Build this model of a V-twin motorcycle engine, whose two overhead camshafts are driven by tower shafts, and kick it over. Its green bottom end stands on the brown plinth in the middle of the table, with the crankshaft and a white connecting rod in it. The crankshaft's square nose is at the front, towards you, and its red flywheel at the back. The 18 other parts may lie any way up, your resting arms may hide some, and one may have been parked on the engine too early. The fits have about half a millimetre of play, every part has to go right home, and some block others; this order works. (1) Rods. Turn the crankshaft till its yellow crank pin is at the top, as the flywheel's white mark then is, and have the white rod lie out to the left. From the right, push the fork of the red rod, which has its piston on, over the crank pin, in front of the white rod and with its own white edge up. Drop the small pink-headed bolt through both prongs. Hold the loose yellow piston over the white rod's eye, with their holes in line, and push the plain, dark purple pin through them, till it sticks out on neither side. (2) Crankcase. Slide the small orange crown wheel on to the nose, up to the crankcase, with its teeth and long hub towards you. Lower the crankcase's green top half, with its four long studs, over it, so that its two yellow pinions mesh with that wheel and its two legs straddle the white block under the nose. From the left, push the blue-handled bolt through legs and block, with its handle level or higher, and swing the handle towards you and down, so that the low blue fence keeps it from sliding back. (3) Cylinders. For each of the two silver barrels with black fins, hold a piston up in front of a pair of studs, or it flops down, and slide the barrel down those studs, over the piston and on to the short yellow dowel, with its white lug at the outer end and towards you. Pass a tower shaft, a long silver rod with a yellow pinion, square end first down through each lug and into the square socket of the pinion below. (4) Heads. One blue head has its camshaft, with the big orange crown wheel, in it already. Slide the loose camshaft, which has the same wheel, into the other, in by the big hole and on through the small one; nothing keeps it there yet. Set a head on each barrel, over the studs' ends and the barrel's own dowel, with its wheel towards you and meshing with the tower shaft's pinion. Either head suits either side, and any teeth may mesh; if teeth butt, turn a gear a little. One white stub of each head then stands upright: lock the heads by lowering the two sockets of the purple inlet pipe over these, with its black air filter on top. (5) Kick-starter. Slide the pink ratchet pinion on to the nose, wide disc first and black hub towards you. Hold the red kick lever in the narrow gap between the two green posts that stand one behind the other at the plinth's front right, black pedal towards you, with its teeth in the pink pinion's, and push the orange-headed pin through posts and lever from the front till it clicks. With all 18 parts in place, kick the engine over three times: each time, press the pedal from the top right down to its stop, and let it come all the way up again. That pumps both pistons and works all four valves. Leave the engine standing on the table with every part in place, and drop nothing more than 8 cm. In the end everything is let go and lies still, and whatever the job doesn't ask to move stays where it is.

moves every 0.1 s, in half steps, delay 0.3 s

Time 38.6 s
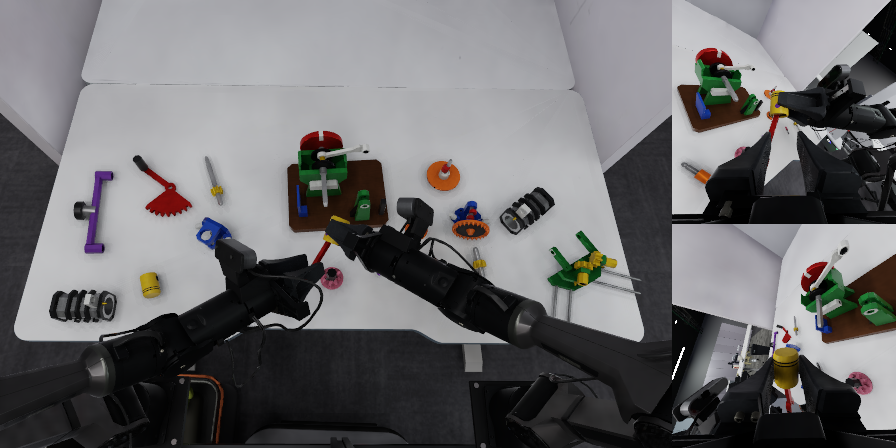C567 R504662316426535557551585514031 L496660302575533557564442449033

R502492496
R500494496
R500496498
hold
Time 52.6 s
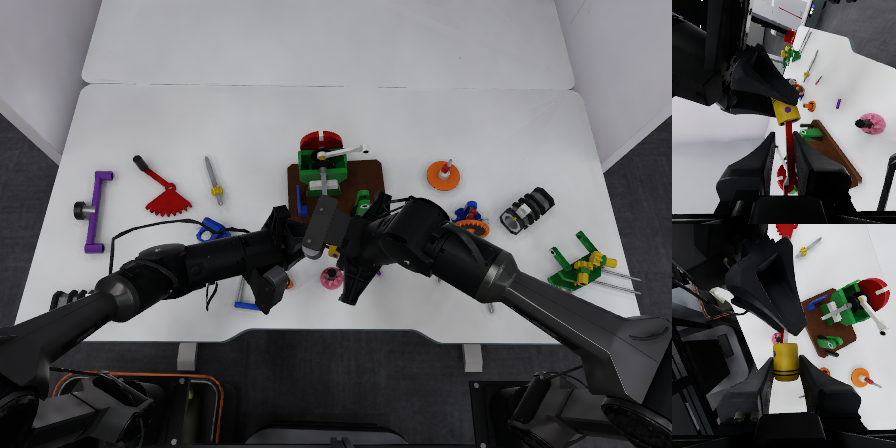C567 R508664307472593524533486593032 L499662311588532535478593471022

R533496552508484498490
R533498552508482498490 L490494496
R535496558508482498490 L480490491
R539492570510480498490 L471486489
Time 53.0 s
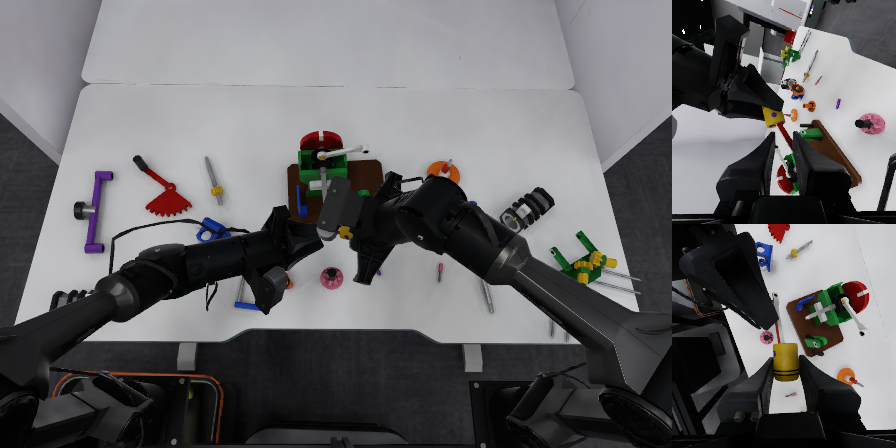C567 R515661317472592527528481594032 L499662311588532535478593471022

R529496553508484498490 L478484491
R530498551508484498490 L488478505504498496500
R537498556510482498490 L495470518508496492500
R543496566512480497490 L497464528510492490500
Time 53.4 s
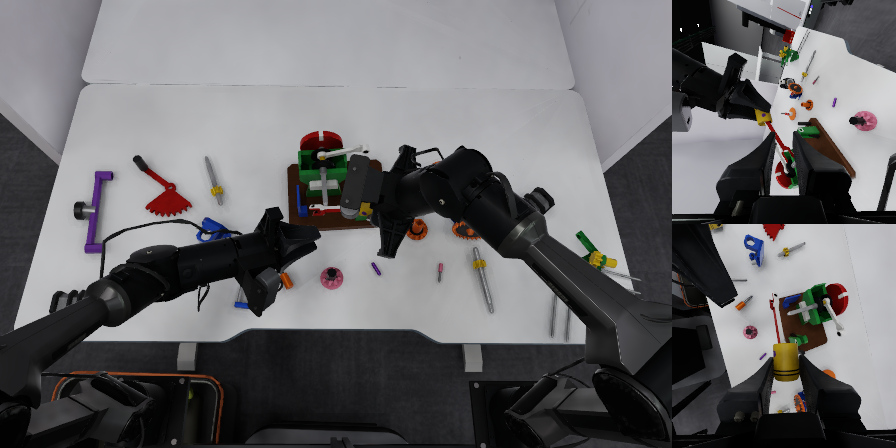C567 R521660327470591529519476595032 L495661310588533535477593470022

R532498550508484498490 L499464526510492490500
R532498550510484500490 L510458548511486487500
R539498556510484500490 L519450567513482483500
R547496564512482499490 L526446583515478481500
